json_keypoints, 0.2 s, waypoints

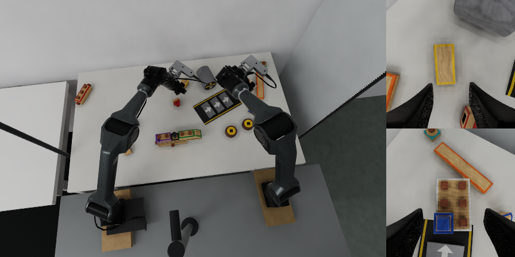R 467 -259 103, 27 -43 -86, -84 -54 0, 81. L 505 30 58, 29 -31 -91, -70 -71 1, 49. Camera -46 -5 908, 37 -2 -93, -9 -100 -2
{"right": {"points": [434.8, -206.8, 206.5, 509.9, -231.6, 103.2, 424.7, -285.7, 103.4]}, "left": {"points": [469.7, 66.9, 166.7, 480.9, 5.8, 58.4, 529.2, 54.8, 57.6]}}

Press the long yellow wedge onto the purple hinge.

{"right": {"points": [434.8, -206.8, 206.4, 510.0, -231.7, 103.1, 424.7, -285.8, 103.4]}, "left": {"points": [478.0, 64.5, 182.1, 498.6, -1.7, 78.3, 545.8, 48.5, 78.5]}}
